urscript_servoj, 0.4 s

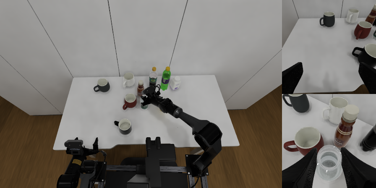R joints 36 101 -70 0 9 -2, 413 -8 165, 64 49 -59, 61 -79 1, 37. L joints -1 0 -30 1 61 0, 117 313 199, 86 -3 -51, -2 -100 2, 100. Camera -92 48 991, 53 -3 -85, -2 -100 2
servoj([0.6254, 1.7714, -1.2300, -0.0016, 0.1654, -0.0321]) # right
rq_move(161) # right
servoj([-0.0221, 0.0083, -0.5246, 0.0240, 1.0602, -0.0054]) # left
rq_move(0) # left

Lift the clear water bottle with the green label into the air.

servoj([0.6205, 1.7416, -1.2976, 0.0339, 0.2704, -0.0711]) # right
rq_move(255) # right
servoj([-0.1333, 0.0561, -0.5183, 0.0238, 1.0103, 0.0006]) # left
